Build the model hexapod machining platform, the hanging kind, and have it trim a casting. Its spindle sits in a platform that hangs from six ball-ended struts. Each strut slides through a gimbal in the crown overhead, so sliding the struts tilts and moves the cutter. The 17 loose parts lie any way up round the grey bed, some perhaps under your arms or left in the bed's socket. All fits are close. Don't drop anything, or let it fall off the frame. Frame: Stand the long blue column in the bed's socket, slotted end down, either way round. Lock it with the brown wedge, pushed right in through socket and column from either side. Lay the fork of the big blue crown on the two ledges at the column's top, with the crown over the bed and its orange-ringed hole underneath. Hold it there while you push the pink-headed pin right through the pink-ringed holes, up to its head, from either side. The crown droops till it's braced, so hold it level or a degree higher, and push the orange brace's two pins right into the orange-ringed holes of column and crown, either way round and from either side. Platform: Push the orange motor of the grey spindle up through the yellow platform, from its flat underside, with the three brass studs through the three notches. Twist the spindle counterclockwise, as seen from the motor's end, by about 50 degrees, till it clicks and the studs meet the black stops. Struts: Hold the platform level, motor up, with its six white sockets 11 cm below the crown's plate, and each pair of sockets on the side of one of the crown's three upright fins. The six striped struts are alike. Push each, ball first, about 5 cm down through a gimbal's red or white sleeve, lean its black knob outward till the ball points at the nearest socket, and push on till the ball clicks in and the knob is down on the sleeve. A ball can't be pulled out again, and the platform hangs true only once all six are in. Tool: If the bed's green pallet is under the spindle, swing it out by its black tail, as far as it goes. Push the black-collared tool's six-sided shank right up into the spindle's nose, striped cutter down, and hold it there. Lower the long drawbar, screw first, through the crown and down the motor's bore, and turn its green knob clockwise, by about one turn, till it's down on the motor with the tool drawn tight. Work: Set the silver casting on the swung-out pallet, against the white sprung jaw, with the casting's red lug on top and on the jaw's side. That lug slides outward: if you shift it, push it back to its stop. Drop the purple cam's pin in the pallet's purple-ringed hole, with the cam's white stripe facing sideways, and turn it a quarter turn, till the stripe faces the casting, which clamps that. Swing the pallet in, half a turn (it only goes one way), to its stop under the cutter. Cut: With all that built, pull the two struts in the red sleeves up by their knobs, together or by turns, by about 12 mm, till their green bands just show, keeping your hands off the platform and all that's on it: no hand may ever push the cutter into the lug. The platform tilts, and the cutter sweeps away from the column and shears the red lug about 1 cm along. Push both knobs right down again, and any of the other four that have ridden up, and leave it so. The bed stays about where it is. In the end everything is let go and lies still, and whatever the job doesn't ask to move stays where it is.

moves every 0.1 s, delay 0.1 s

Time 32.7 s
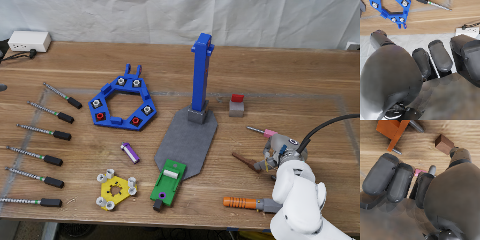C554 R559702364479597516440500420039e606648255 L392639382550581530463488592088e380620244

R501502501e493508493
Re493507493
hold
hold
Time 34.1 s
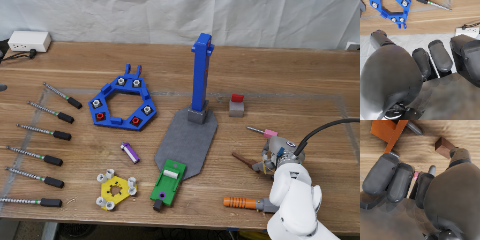C554 R558708365480596517439501420039e601652252 L392639382550581530463488592088e380620244

R498519499e486511492
R499513499e487509493
R499508499
R499506498
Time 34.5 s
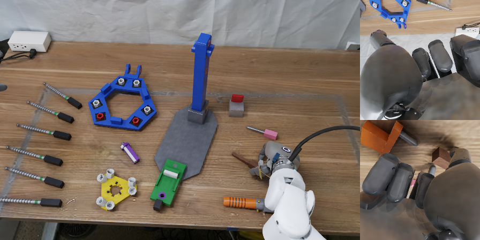C554 R557713365479597516439500421039e598655250 L392639382550581530463488592088e380620244

R500502500499501500461
R500501499499501500461
R499501500500500500488
R498501500500499500488
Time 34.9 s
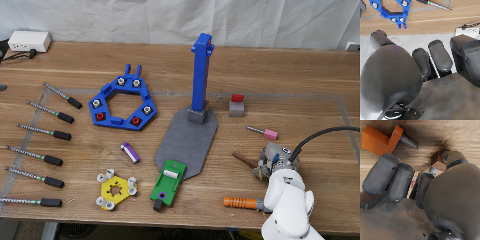C554 R558713365480597516439500421015e597655250 L392639382550581530463488592088e380620244

R499501499500500500488
hold
hold
hold
